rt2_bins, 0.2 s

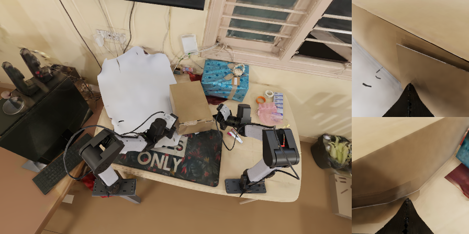R 367 -197 75, 52 69 -50, 81 -59 2, 0. L 321 32 81, 68 -55 -48, -63 -78 0, 0. Camera -152 44 977, 50 -2 -87, -1 -100 2

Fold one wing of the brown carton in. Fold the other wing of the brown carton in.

0 128 125 128 128 128 126 255 129 131 128 128 127 131 255
